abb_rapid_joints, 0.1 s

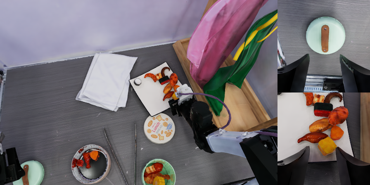R joints 12 104 30 53 3 -12, 420 -234 44, 93 15 -35, 23 -95 21, 52. L joints 25 83 61 -52 7 22, 250 418 102, 29 1 -96, 5 -100 1, 57. Camera 147 2 769, 42 -10 -90, -22 -98 0
T_ROB_R: MoveAbsJ [11.5,103.7,30.3,53.1,2.5,-11.8], vmax, fine, tool0;
T_ROB_R: g_MoveTo 52.3;
T_ROB_L: MoveAbsJ [25.4,83.4,61.1,-52.1,6.7,21.6], vmax, fine, tool0;
T_ROB_L: g_MoveTo 57.3;

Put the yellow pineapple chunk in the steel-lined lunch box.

T_ROB_R: MoveAbsJ [10.4,107.4,32.8,56.3,1.5,-12.1], vmax, fine, tool0;
T_ROB_R: g_MoveTo 52.7;
T_ROB_L: g_MoveTo 57.6;
